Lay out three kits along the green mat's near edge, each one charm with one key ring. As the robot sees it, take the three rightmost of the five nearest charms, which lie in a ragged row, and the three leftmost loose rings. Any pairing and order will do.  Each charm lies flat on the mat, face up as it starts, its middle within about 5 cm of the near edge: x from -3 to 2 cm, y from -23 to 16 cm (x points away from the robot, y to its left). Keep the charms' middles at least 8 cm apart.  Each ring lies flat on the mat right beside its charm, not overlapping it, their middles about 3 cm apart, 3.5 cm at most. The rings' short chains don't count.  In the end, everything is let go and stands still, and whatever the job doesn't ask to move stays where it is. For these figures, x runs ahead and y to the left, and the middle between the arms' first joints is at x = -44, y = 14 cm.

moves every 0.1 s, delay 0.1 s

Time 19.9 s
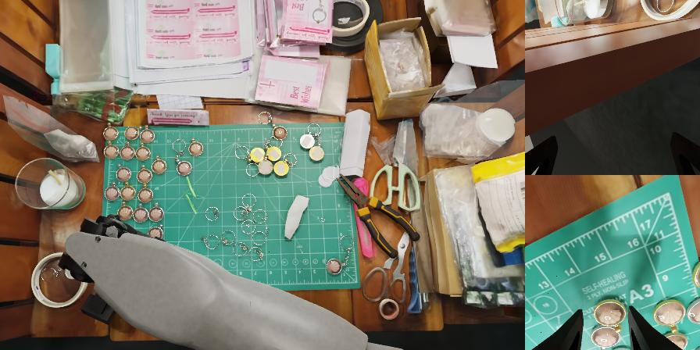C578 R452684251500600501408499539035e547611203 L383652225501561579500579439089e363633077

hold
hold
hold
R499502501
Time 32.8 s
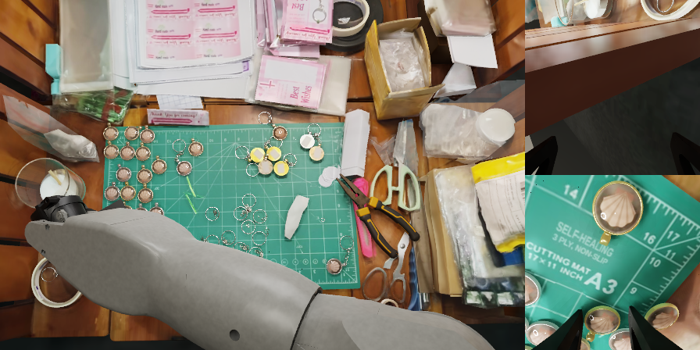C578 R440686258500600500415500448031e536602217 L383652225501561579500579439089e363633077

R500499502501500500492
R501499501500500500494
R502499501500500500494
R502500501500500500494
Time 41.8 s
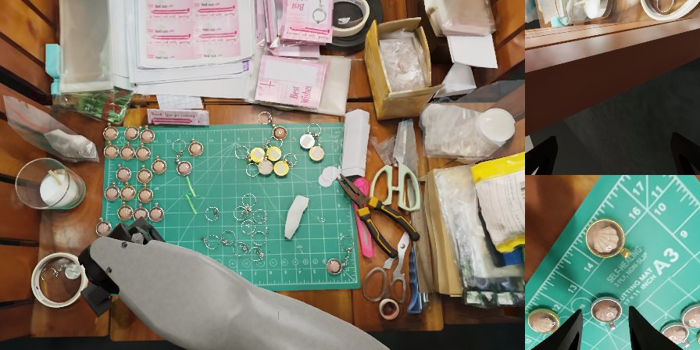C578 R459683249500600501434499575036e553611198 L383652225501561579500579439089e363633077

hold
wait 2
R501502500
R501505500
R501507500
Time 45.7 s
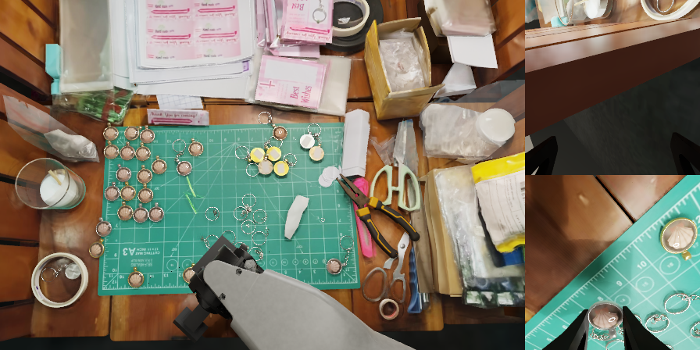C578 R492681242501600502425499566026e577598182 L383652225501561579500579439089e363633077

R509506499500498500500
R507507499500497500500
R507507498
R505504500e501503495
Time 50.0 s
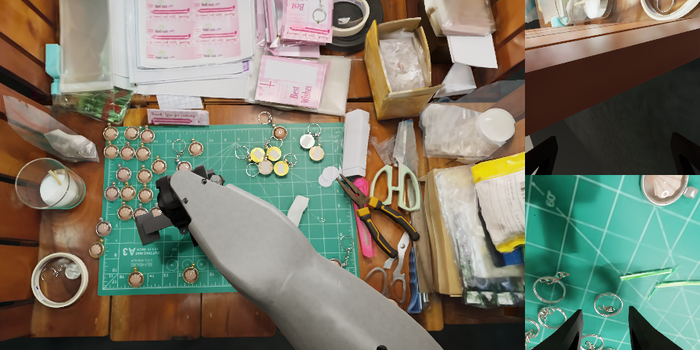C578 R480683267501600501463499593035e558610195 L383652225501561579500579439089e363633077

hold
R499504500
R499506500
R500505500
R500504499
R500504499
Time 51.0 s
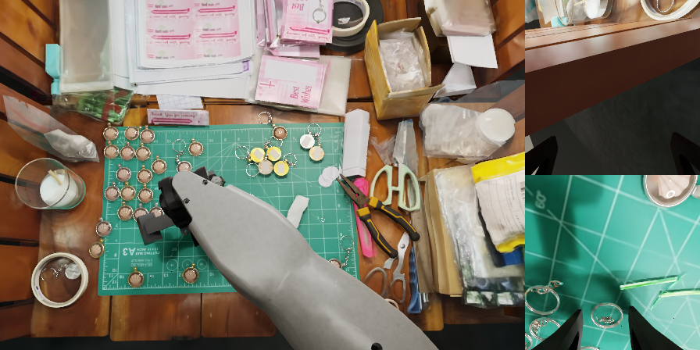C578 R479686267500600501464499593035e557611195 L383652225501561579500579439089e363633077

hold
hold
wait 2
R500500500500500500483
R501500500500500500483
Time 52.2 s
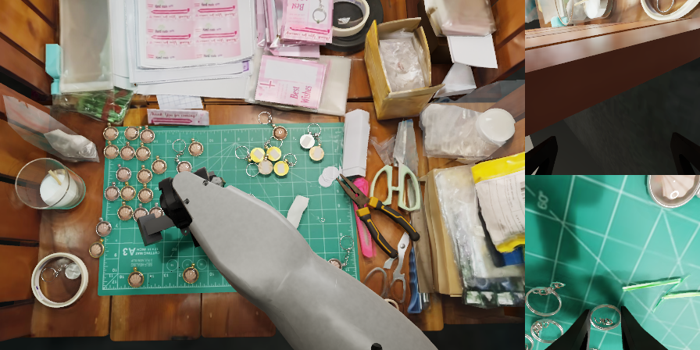C578 R479686267500600501464499593024e557611195 L383652225501561579500579439089e363633077

R491481490500501500500
R482482480499502500500
R481486479499502500500
R479492477500502500500
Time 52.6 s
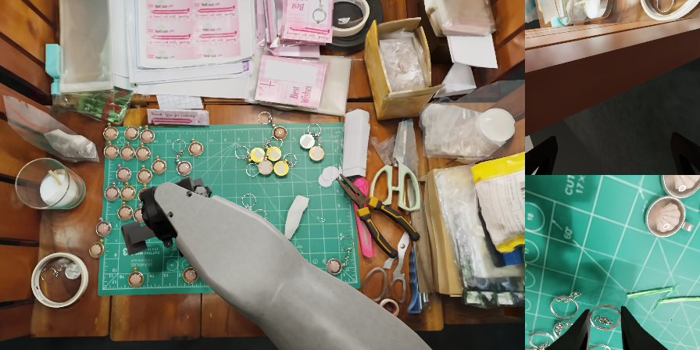C578 R474681262500600502465498594024e558610195 L383652225501561579500579439089e363633077

R478496474
R475499469499502500500
R482500476
R480499479
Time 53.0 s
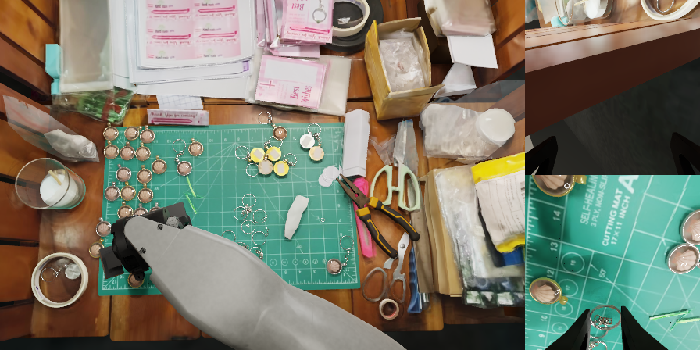C578 R466680251500600502468498595024e557612194 L383652225501561579500579439089e363633077

R481498480499501500500
R481498479499502500500
R482498480e491512495
R485500483499501500500e491512493
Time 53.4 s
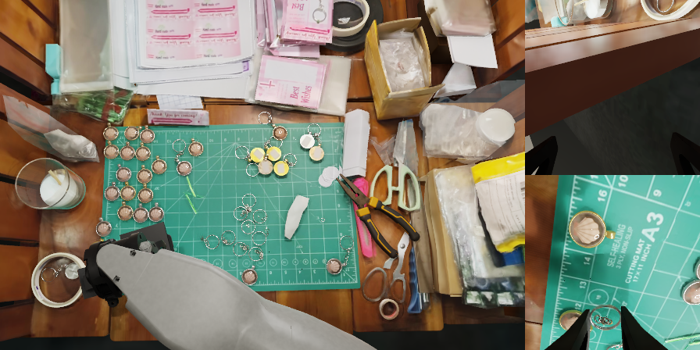C578 R461680246501600502470498595024e555614193 L383652225501561579500579439089e363633077

R489504486
R491504488499502500500
R494502492
R494501493
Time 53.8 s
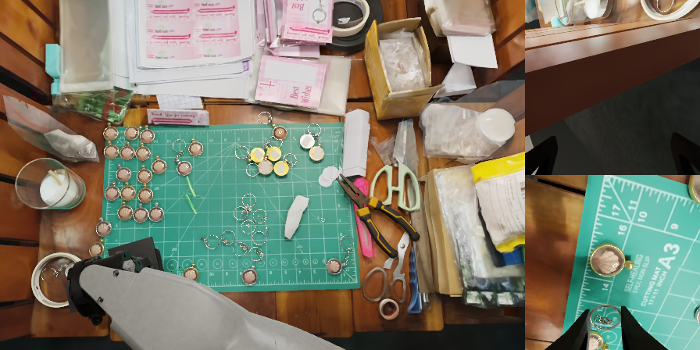C578 R456681241501600502472498596024e552618191 L383652225501561579500579439089e363633077

R496500495
R498502497e496508494
R499504499e496509492
R499508497
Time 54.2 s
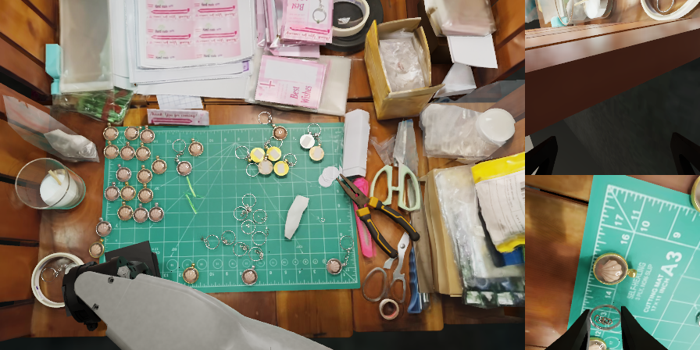C578 R456682241501600503472497596024e551619190 L383652225501561579500579439089e363633077

R499506495
R501502498
hold
hold
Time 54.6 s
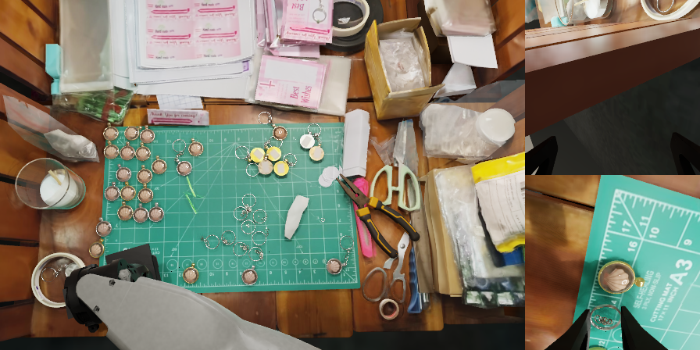C578 R455684239501600502472498596024e550621189 L383652225501561579500579439089e363633077

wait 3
R500502499
R498504498
R499506498
R499506499
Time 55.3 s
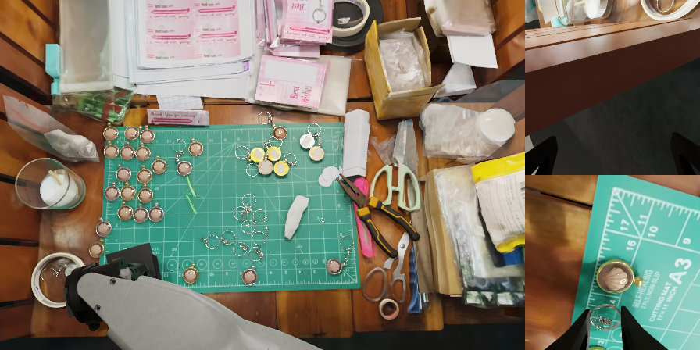C578 R455684239501600502472498596024e550621189 L383652225501561579500579439089e363633077

R499505499
R499504499e495508492
R499502499e496508493
R498503497
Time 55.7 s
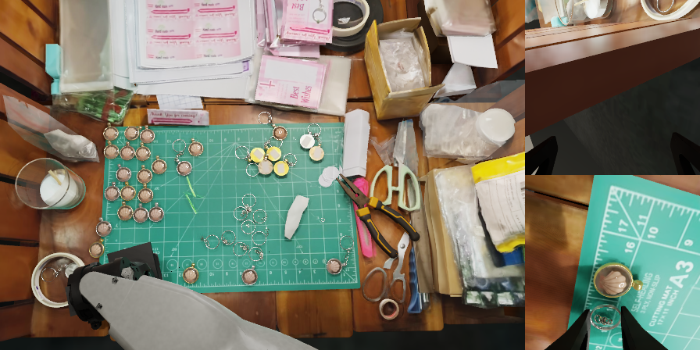C578 R455685240500600503472497596024e550623187 L383652225501561579500579439089e363633077

R499503494
R500501498
hold
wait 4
R500500499499500500514
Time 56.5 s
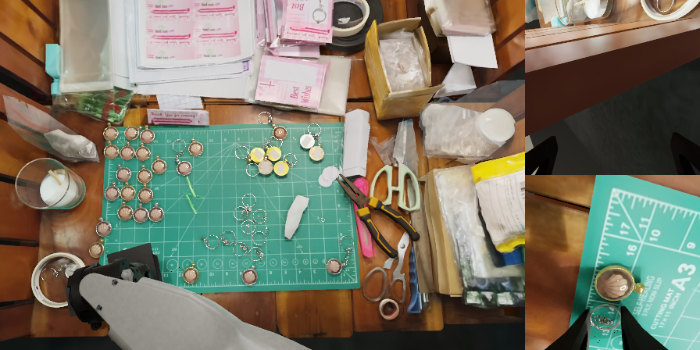C578 R455686240500600502472498596024e549624186 L383652225501561579500579439089e363633077

R499500499499500500511
R500501500500500500507
hold
hold
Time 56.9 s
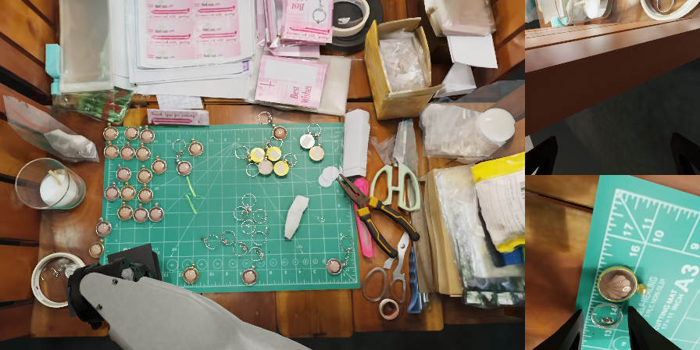C578 R455686239501600501472499596034e549624187 L383652225501561579500579439089e363633077

hold
R500492500
R500484500
R506479505500505500500
R513477511501510500500
R527486518501512500500
R535495519501511499500
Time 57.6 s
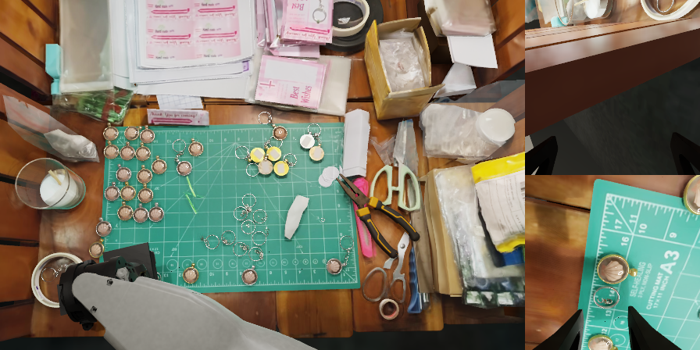C578 R456679240499600501479499598034e551622187 L383652225501561579500579439089e363633077

R534501517501509499500
R532503514500509499500e511500486
R533503513499509500500e510501486
R532503513499508500500
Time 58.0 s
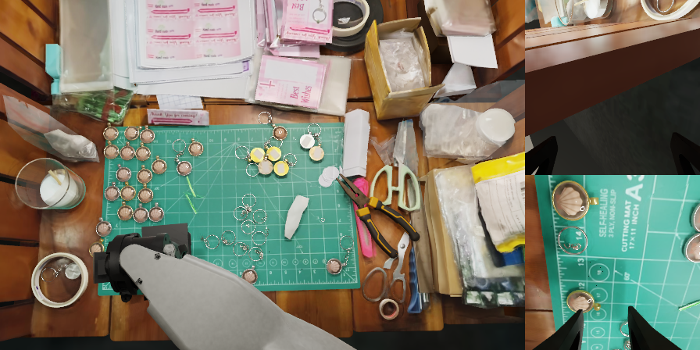C578 R469678248500600502492498600034e556620184 L383652225501561579500579439089e363633077

R529503511499508499500
R528502512500508499500
R523501512501508500500
R517501509500506500500
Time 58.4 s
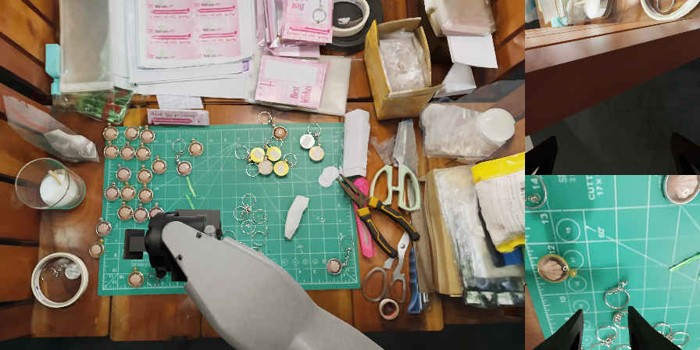C578 R478678253500600501502499600034e559619181 L383652225501561579500579439089e363633077

R513505505500506499500
R510506504500506499500e497507492
R509506503500506500500e496509491
R507507502499506500500
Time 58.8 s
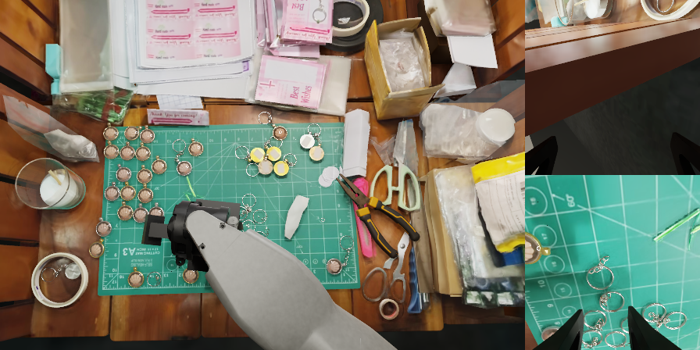C578 R485679257501600502511498599034e560620179 L383652225501561579500579439089e363633077

R501506499499504500500
R499505500
R499506500
R500508500e493509493
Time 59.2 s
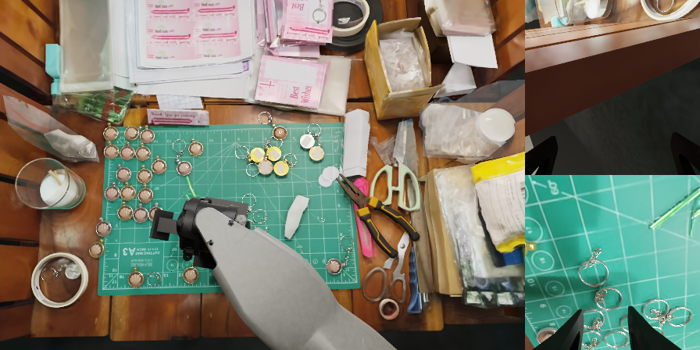C578 R486682257501600501515499599034e559622177 L383652225501561579500579439089e363633077

R500506500e493509493
R498504498
R497503497
hold
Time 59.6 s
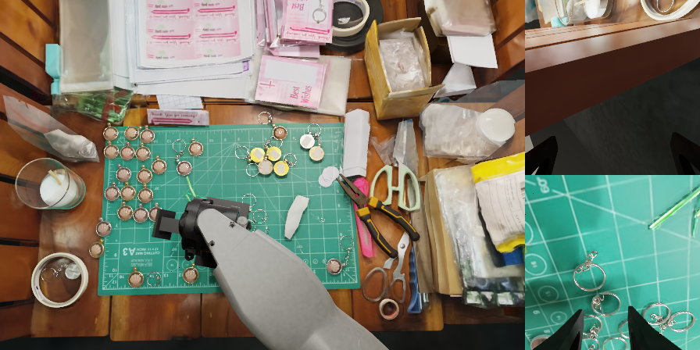C578 R487683257501600502516498599034e558624176 L383652225501561579500579439089e363633077

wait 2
R500502500
R501505500
R501505499
R500505499
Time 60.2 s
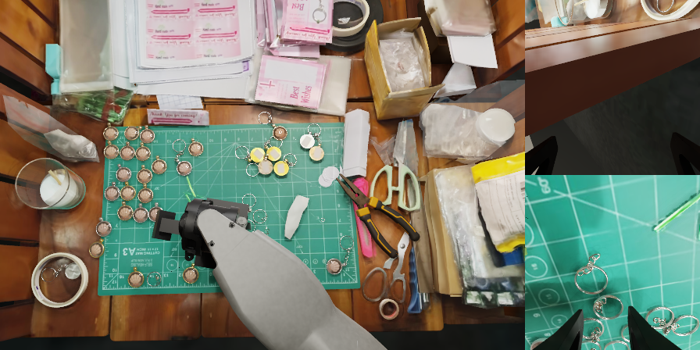C578 R487685256501600501516499599034e557624175 L383652225501561579500579439089e363633077

R500505500e494508494
R500504501e493509493
R498506498
R497506495
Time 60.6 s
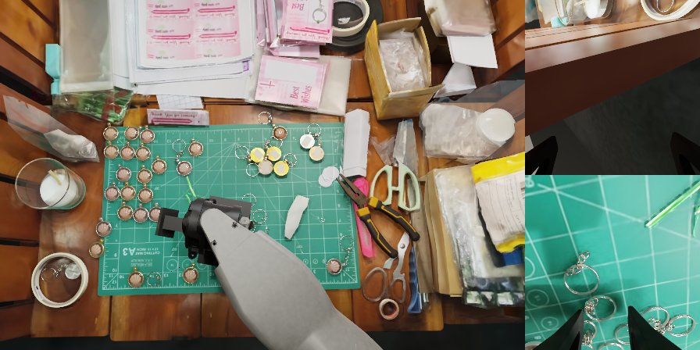C578 R487686257501600502516498599034e556626174 L383652225501561579500579439089e363633077

R499504498
hold
hold
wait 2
R500500500500500500484
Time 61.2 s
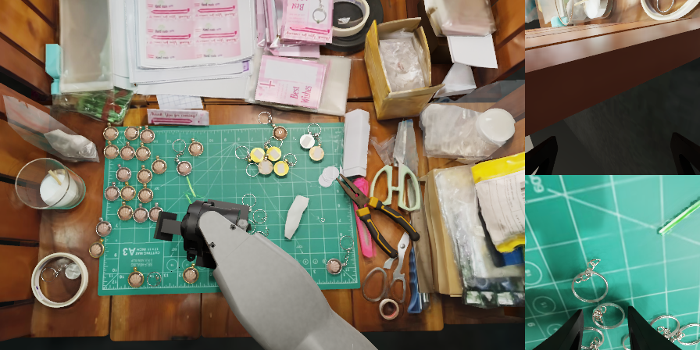C578 R487686257501600501516498599034e555627174 L383652225501561579500579439089e363633077

R500499500500500500484
R501499502501500500491
R501499502501500500494
R501499502501499500494
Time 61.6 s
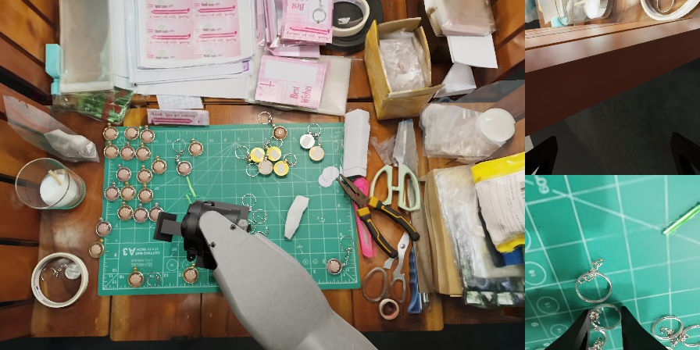C578 R486686256501600500516500599024e555627173 L383652225501561579500579439089e363633077

R501500501501500500494
R501499501501500500504
hold
R501494501
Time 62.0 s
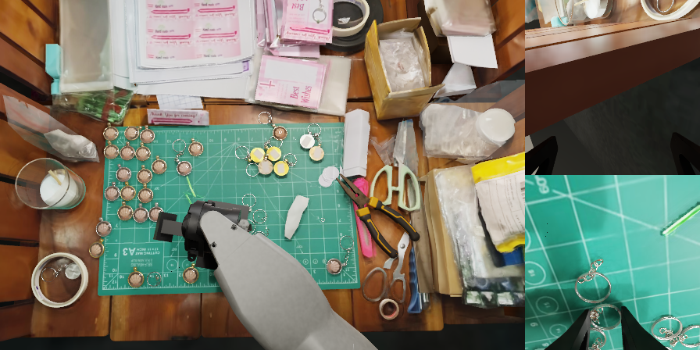C578 R486686256500600501515499599024e556627173 L383652225501561579500579439089e363633077

R500488501
R495481492500495500500
R488476482500490500500
R487482478501489500500
R488491479502491499500
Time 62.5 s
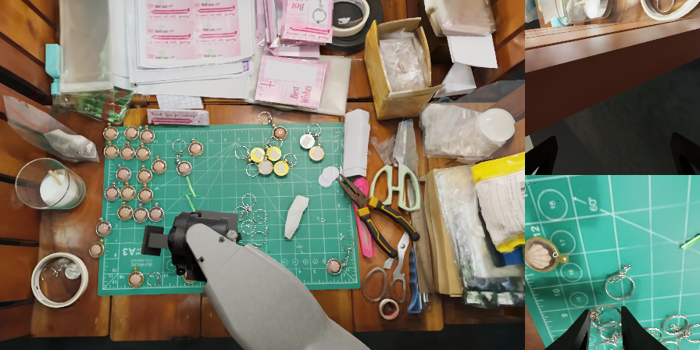C578 R482681251500600500507500600024e557625174 L383652225501561579500579439089e363633077

R490497481501493499500
R492499483500495500500
R495501487500494500500e500503493
R496502490500494500500
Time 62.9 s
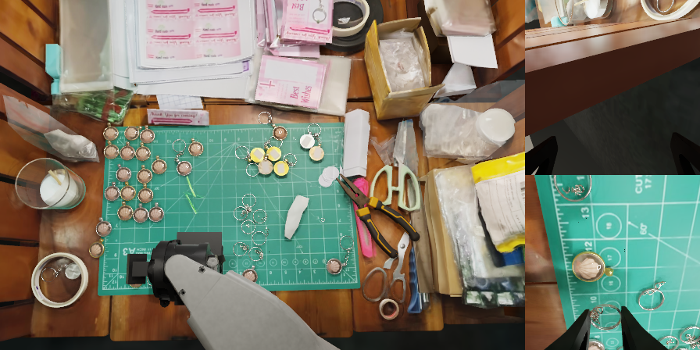C578 R478680244500600501498499600024e559625172 L383652225501561579500579439089e363633077

R495503491500494500500
R495502492500495500500
R497500495500496500500
R499502498
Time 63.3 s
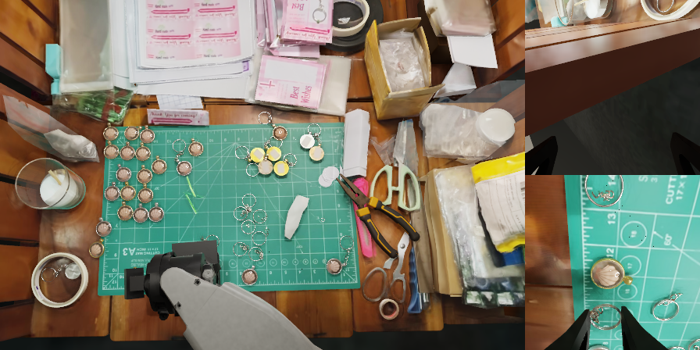C578 R478682241501600501490499600024e559626170 L383652225501561579500579439089e363633077

R500504500
R500506500
R500504500
hold
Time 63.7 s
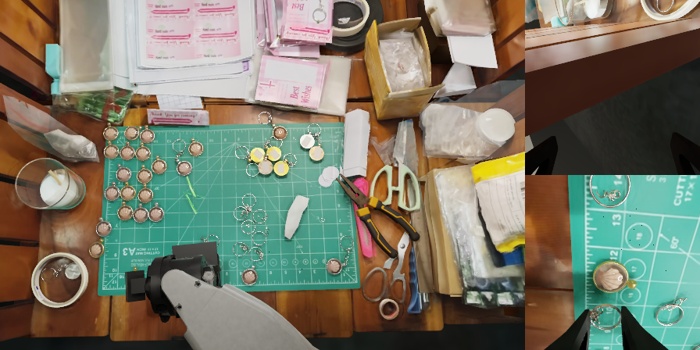C578 R478683241501600501489499599024e559626170 L383652225501561579500579439089e363633077

hold
hold
R500501501
R501504501
R501505500
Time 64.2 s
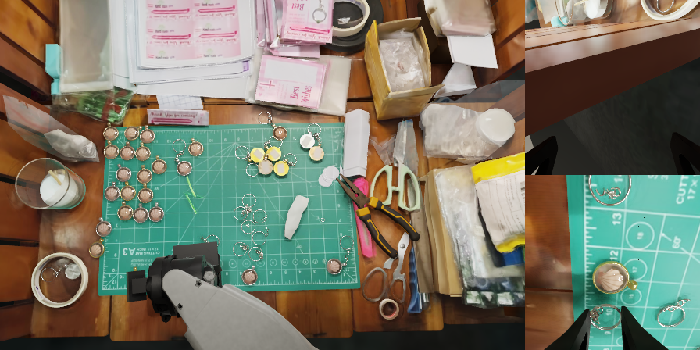C578 R478684241501600502489499599024e559626169 L383652225501561579500579439089e363633077

R500506499
R500504500
R500503501
hold
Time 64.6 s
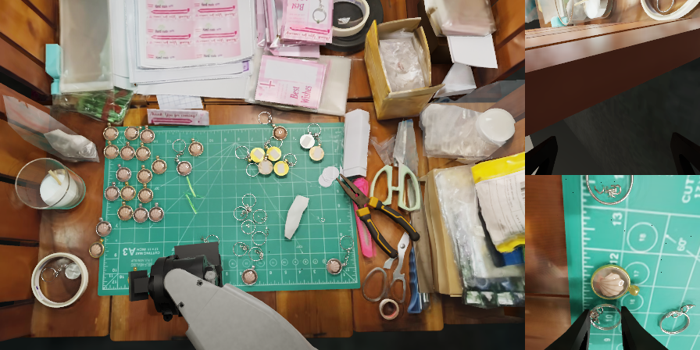C578 R478686241501600501489499599024e559626169 L383652225501561579500579439089e363633077

hold
hold
hold
R500500500500500500514
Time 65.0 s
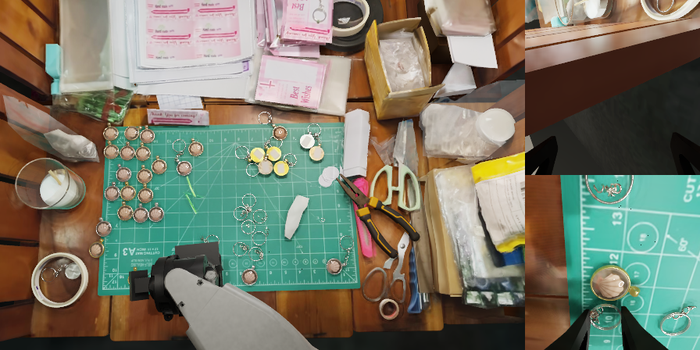C578 R478686241501600501489499599024e558627169 L383652225501561579500579439089e363633077

R500500500500500500510
R500500500500500500507
hold
hold
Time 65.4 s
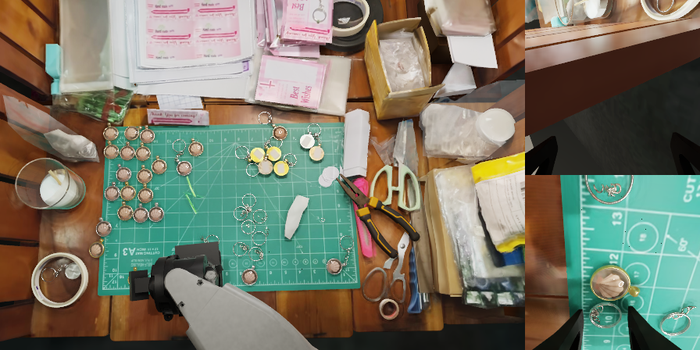C578 R478686241501600501489499599034e558626170 L383652225501561579500579439089e363633077

hold
R500492500
R500484500
R501480507500498500500
R502479516501497500500
R505487526501497500500
R506494527500498500500
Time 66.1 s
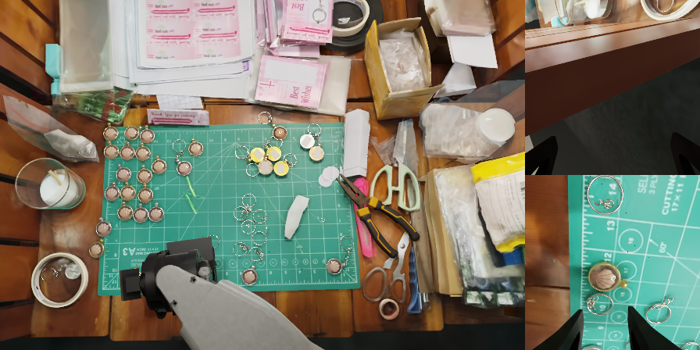C578 R477680243500600501486499599034e558625172 L383652225501561579500579439089e363633077

R505499524500498500500
R501498515
R498500511500498500500e499494511
R500503510e501494511
